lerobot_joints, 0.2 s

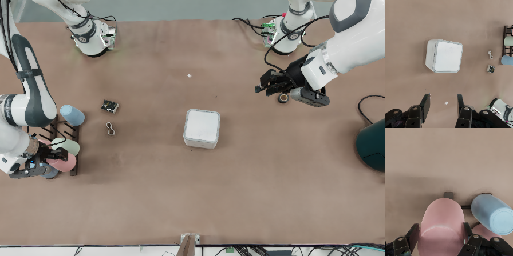R joints 1 28 -1 -97 2 127 -10, 675 -520 162, 0 1 -100, 19 -98 -1, 65. L joints -9 -2 -8 -108 -33 108 -7, 513 248 416, -9 -52 -85, 3 -85 52, 40. Camera 873 34 1054, -35 -1 -94, 0 100 -2
{"right_j1.pos": 0.9, "right_j2.pos": 28.0, "right_j3.pos": -1.3, "right_j4.pos": -97.3, "right_j5.pos": 2.0, "right_j6.pos": 127.0, "right_j7.pos": -10.3, "right_grip.pos": 76, "left_j1.pos": -9.0, "left_j2.pos": -2.2, "left_j3.pos": -8.4, "left_j4.pos": -107.6, "left_j5.pos": -33.2, "left_j6.pos": 108.1, "left_j7.pos": -6.9, "left_grip.pos": 47}

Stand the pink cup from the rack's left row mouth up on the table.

{"right_j1.pos": 0.9, "right_j2.pos": 27.8, "right_j3.pos": -1.5, "right_j4.pos": -96.0, "right_j5.pos": 1.7, "right_j6.pos": 125.7, "right_j7.pos": -10.0, "right_grip.pos": 29, "left_j1.pos": -9.0, "left_j2.pos": -2.2, "left_j3.pos": -8.4, "left_j4.pos": -107.6, "left_j5.pos": -33.2, "left_j6.pos": 108.1, "left_j7.pos": -6.9, "left_grip.pos": 48}
